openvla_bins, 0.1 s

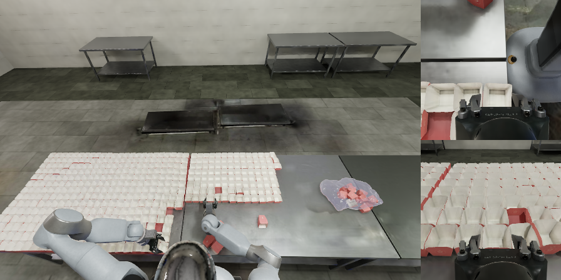R 1 433 1346, 3 -19 98, 100 0 -3, 60. L -293 663 1130, 36 65 67, -2 72 -69, 61. Camera 1322, -2 -70 -72

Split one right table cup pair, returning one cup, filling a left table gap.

128 125 125 128 128 128 153 128 124 125 128 128 128 152
